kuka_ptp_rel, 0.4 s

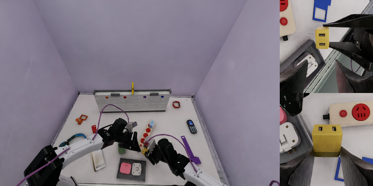R joints 40 59 25 -7 -15 -14, 195 -96 84, 40 67 -63, 86 -51 1, 40. L joints -41 91 56 -15 34 -33, 209 -23 130, 5 -78 -62, -37 -59 72, 45. Camera -46 -24 880, 69 -1 -72, 1 -100 3

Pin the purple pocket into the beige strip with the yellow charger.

R: PTP_REL {A1 0.46, A2 1.68, A3 0.44, A4 2.04, A5 -0.27, A6 0.66}
R: GRIP(0.0)
L: PTP_REL {A1 -0.16, A2 0.37, A3 0.10, A4 0.33, A5 -0.11, A6 -0.13}
L: GRIP(45.0)
